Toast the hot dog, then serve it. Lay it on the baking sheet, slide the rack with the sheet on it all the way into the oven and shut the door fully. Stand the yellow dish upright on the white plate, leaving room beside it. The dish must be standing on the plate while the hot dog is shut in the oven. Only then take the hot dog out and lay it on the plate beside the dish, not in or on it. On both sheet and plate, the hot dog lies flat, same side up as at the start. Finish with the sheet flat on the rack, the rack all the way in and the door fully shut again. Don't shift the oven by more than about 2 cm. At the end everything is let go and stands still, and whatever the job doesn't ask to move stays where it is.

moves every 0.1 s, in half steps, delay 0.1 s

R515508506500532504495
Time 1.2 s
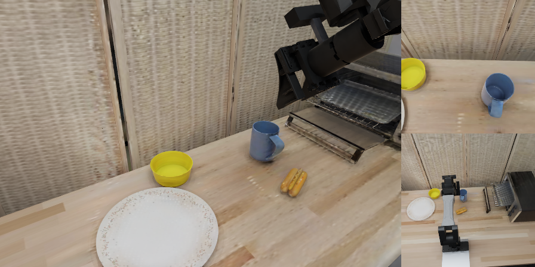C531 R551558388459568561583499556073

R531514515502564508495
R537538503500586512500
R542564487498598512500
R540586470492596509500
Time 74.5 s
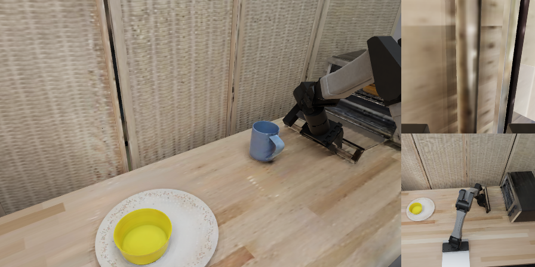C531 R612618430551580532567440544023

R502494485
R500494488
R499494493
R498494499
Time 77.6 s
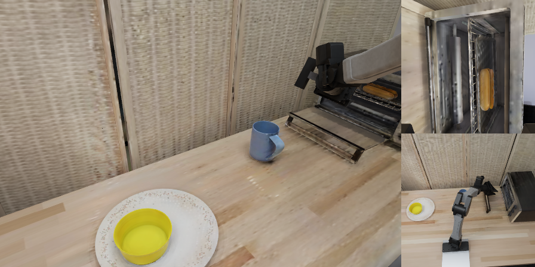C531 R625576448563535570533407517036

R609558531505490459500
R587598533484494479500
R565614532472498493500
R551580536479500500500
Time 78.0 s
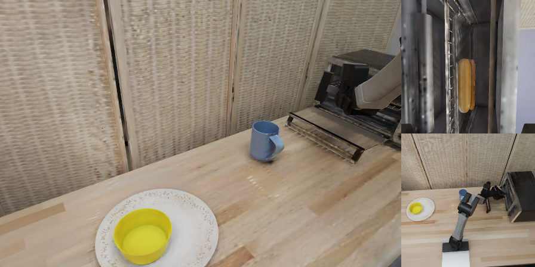C531 R643581451567519572515402512036

R545546539490504501500
R530532524493504501500
R521540507488504500500
R515556494484502500500
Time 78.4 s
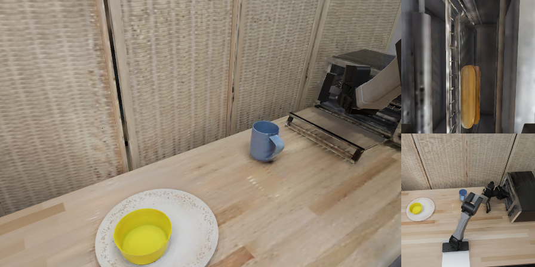C531 R647582458566518573516402511036

R511562493481502501500
R511560493481502501500
R511560493481504501500
R508554493484502500500
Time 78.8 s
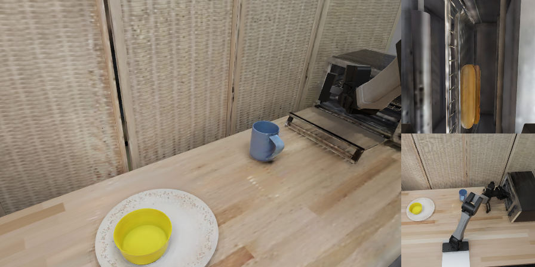C531 R648583458567519572516402512036

R506536494488502500500
R502510497
R500494500
R500490500
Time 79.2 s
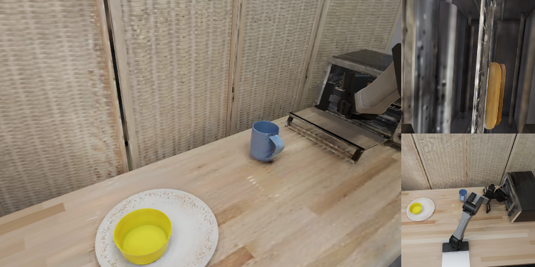C531 R649590457567525570516403519036

R500490500
R500490500
R500492500
R500492500
R500492500
R500492500
R500492500
R500492500
R504488505
R508484509
R511486513
R513490517
R514500520
R514512520
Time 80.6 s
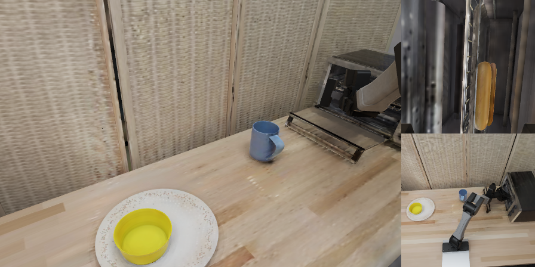C531 R651587458568523570516403516036

R512524519
R510536515493498501500
R510536515493498501500
R510536515495496502500
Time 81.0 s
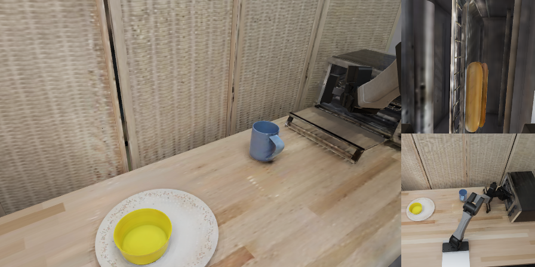C531 R652585459569521569515402515036

R510536515495496502500
R510536515495496502500
R510536515495496502500
R510536515495494504500
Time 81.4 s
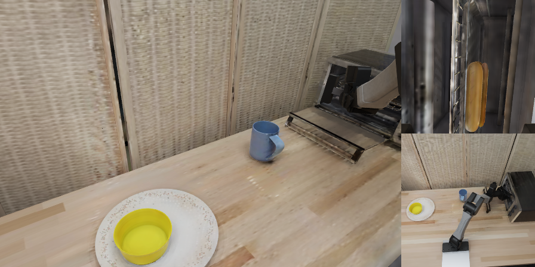C531 R652585459570521569515402515036

R510536515495494504500
R510536515495494504500
R510536515495494504500
R510536515495494504500
R510536515495494504500
R510536515495494504500
R510536515495494504500
R502532504498496503500
R494528494501498503500
R486532488498496503500
R479536481495494504500
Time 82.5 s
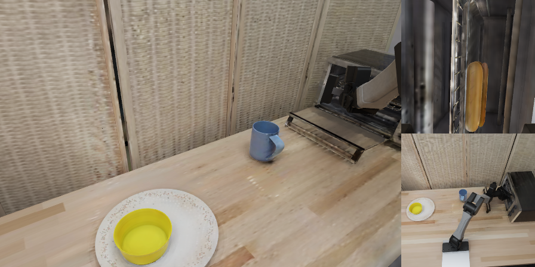C531 R652585459570521569515402515036

R481528485495494504500
R486508492
R491488500506498501500
R492484502506498501500
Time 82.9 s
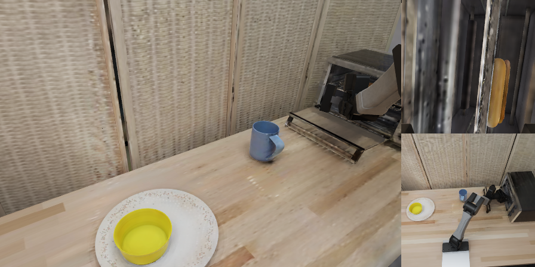C531 R651591456568525568516403520036

R492486502506498501500
R492486502506498501500
R493488501
R493492501
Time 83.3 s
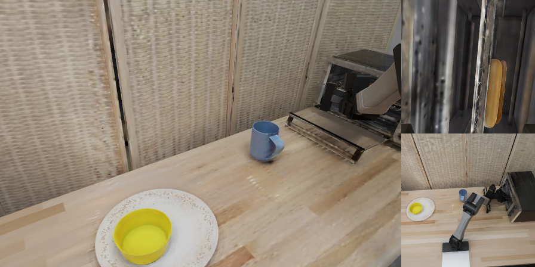C531 R651590457568525569516403519036

R493498501
R495504502
R495506502
R497506501
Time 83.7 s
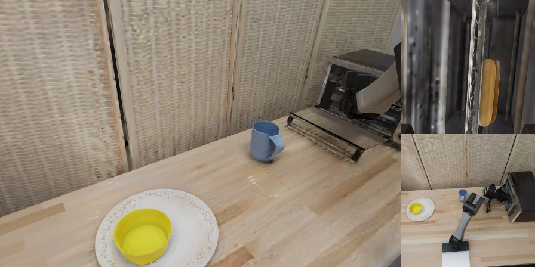C531 R650589457568523570516403517036

R498504499
R500504500
R500504500
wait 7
R504500505
R508496509
R512498511
R516498516
R520504518
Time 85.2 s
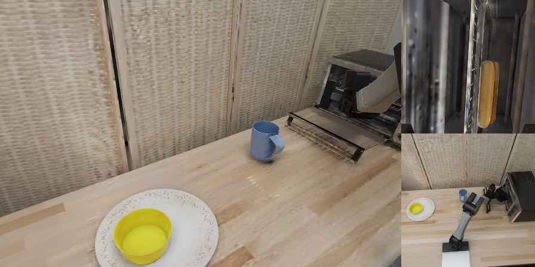C531 R650588457567523570516403517036

R524514518
R522524517493502501500
R525534512491502500500
R524536507490502501500
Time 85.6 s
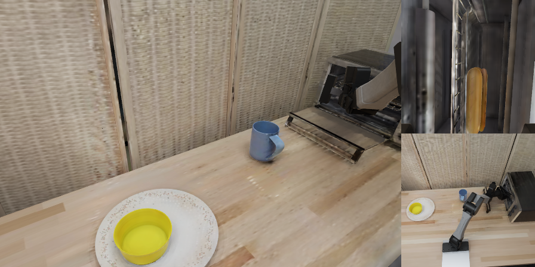C531 R650585461567521572516402514036

R522532501491502500500
R521530500491504500500
R521528500491504500500
R521528500491502500500
R521530500493502501500
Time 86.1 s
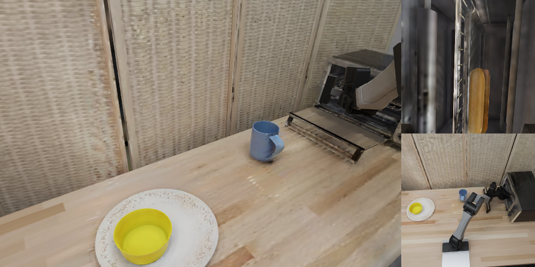C531 R651586461567521571516402514036

R521528500493502501500
R521528500493502501500
R518528501493502501500
R518528501493500501500
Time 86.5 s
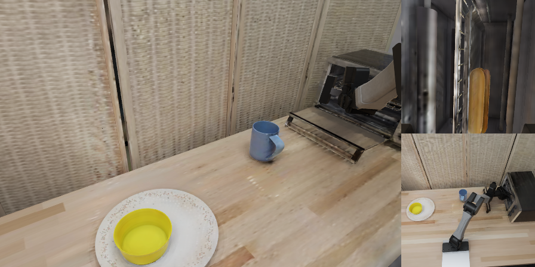C531 R651586461568521571516402514036

R518528501493500501500
R518528501493500501500
R518528501495500502500
R512526495495500502516
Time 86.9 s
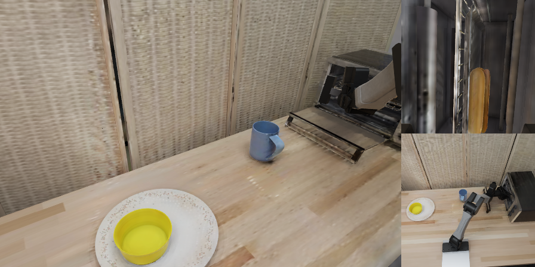C531 R651586461568521570515402515036

R509526489495498502516
R509526489495500502508
R501520489
R498514492
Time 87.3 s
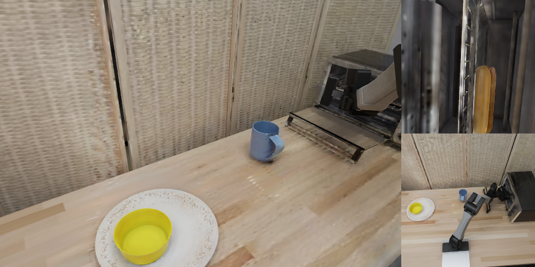C531 R652587461568522570516403516052

R497512494
R498514495
R499514497
R501514498
R503514499
R503512499
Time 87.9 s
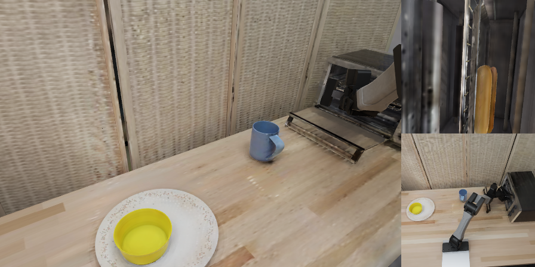C531 R652588461568523570516403516051

R503508502
R505506503
R505504503
R505502503
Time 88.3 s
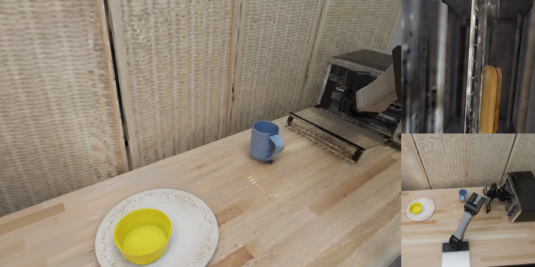C531 R652589461567524570516403517051

R505498503
R505494503
R505494503
R503496502
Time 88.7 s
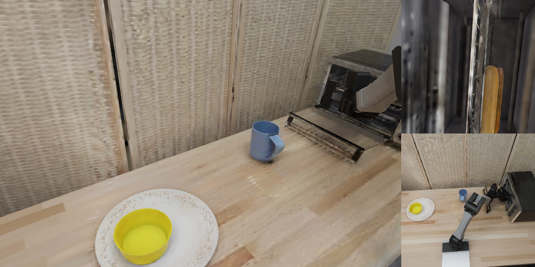C531 R653590461568523570516403517051

hold
hold
R498504499
hold
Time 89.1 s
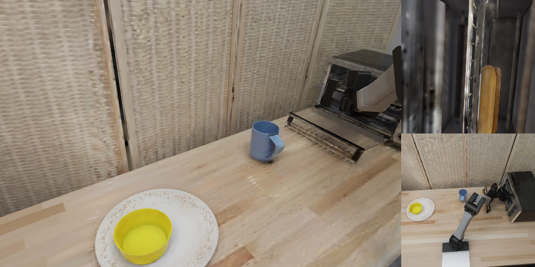C531 R653589461568523570516403517051

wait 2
R498502499497500501493
R498502499497500501493
R499500502500500500487
R499498502500500500487
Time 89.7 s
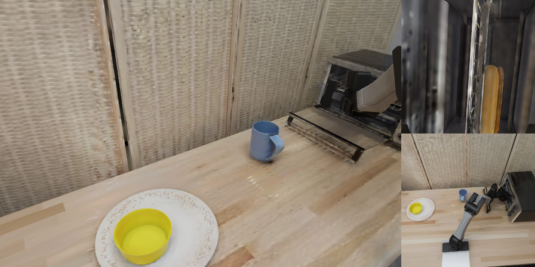C531 R653590461568524570516403518040

R499496502500498500493
R499496502500498500487
R499496502500500500487
R500496500503500499487
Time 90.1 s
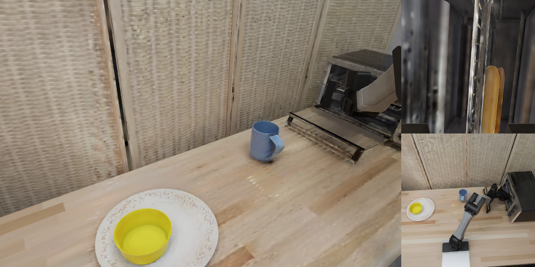C531 R653590461567525570516403518015

R499492502503500499495
R499494502503500499491
R499492502503500499495
R499492502503500499495
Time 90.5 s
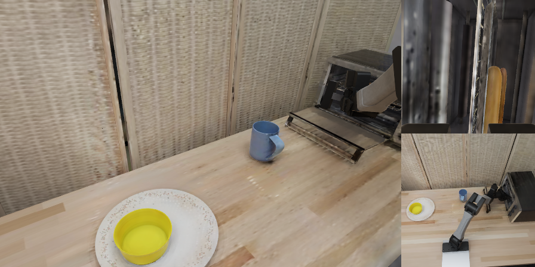C531 R653591461567525570517403519006

R499492502503500499495
R486488485508504498514
R471482470513508498495
R455486454513510498495
R436490443509508500494
R426496435504508500495
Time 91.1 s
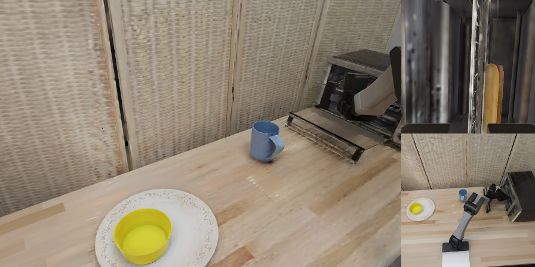C531 R650590458568521570516402514005

R424502434502508501495
R424506434502508501495
R424512434499508502514
R424518434496506502495
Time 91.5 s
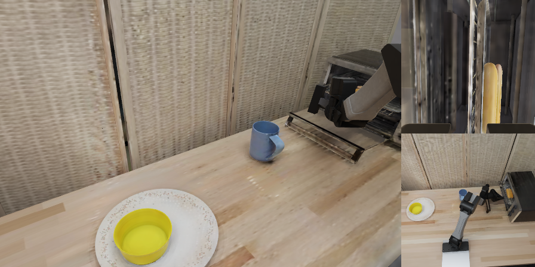C531 R640590451569520569516402512005

R424522434495504502495
R429516444495500502495
R436506455496496500500
R462492469
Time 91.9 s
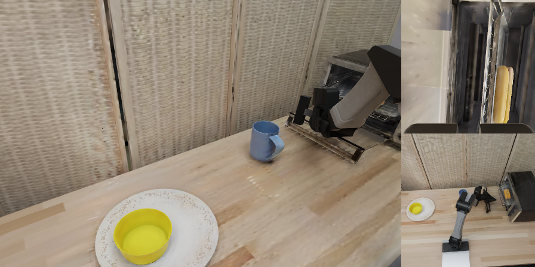C531 R626596444568523570515403518000

R500500500500500500500
R500500500500500500500
hold
R497504498
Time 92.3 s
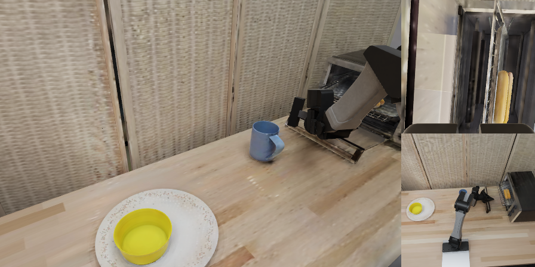C531 R621596443566524571514403519000

R500504496
R500504496
R511500497500502500540
R522496498500502500540
R530490501500502500540
R537486503500504500525
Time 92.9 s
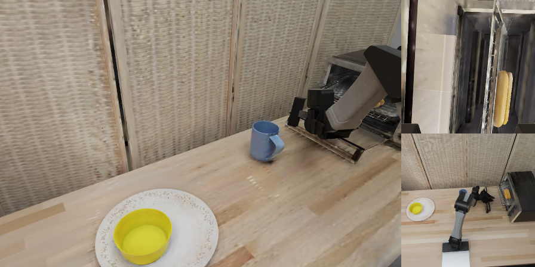C531 R622596443566524571514403519039

R541480505502504501510
R537476507
R531480511
R527482513
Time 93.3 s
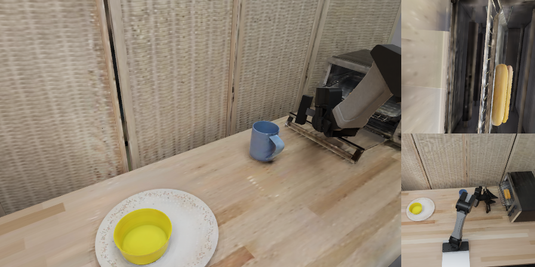C531 R628595444567524570515403518056

R523486516
R521492516
R519500515
R519508515494500499500
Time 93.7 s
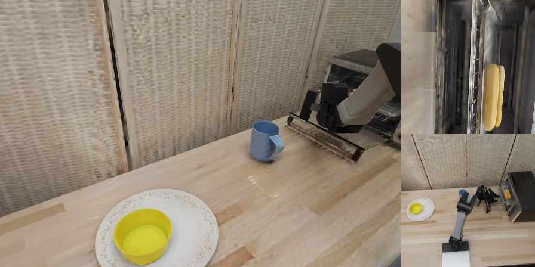C531 R631592446567522571516402515056

R520516514491502500500
R520524514489502499500
R515524506489500499500
R509522500489500499500
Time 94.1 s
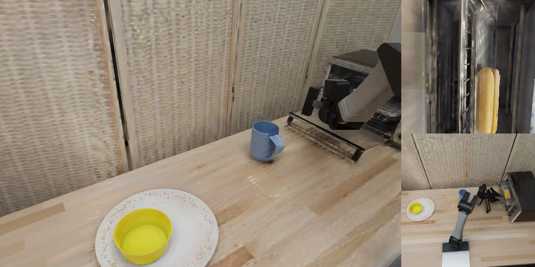C531 R634591449568521571516402513056

R506520497489500499500
R505518496491500500500
R505518496491500500500
R505518496491500500500
R505518496491502500500
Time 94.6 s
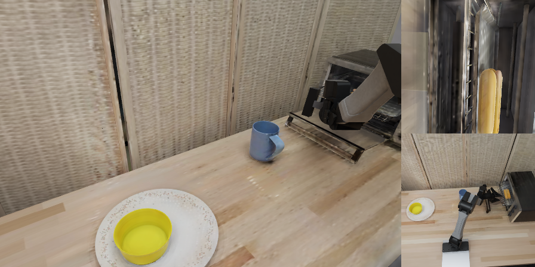C531 R634592450567521571515402515056

R505514496493502501500
R502508497
hold
R500496500
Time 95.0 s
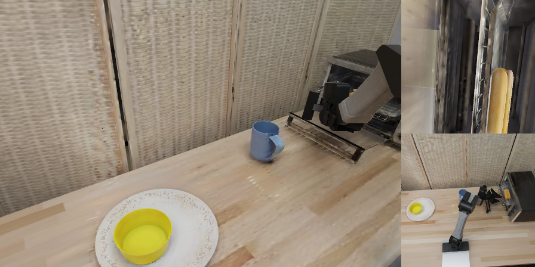C531 R634595449567524570515403519056

R500494500
R500494500
R500496500
R500496500
R500496500
R500496500
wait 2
R501498503503500499500
R501498507
R500500512
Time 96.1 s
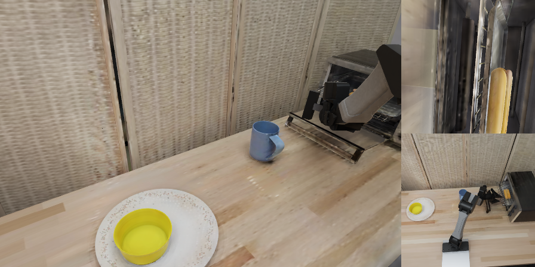C531 R635594449568524570515403518056

R501500514
R501506514
R500510512
R501512507
